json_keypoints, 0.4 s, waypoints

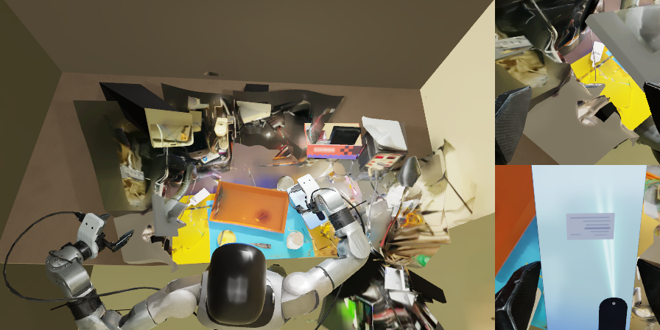R 300 -206 86, 20 12 -97, 49 -87 -1, 74. L 160 347 261, 70 -42 -58, -48 -88 5, 82. Camera -12 -14 1113, 40 2 -92, 5 -100 0
{"right": {"points": [275.3, -220.9, 202.5, 276.8, -165.0, 86.4, 322.6, -246.9, 85.5]}, "left": {"points": [75.3, 397.4, 330.2, 135.2, 302.7, 263.4, 184.3, 392.2, 258.7]}}

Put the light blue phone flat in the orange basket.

{"right": {"points": [289.5, -102.5, 198.8, 270.8, -55.9, 82.7, 338.5, -98.3, 82.3]}}
